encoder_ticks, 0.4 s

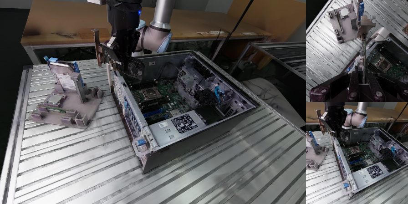R joints 48 -100 110 -101 -91 -82, 397 -185 247, -1 -2 -100, -64 77 -1, 17. Camera 731 -287 470, -56 40 -73, 43 89 15
2593,909,3303,896,1010,1119,17

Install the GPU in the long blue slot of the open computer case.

2707,928,3295,893,1023,831,0
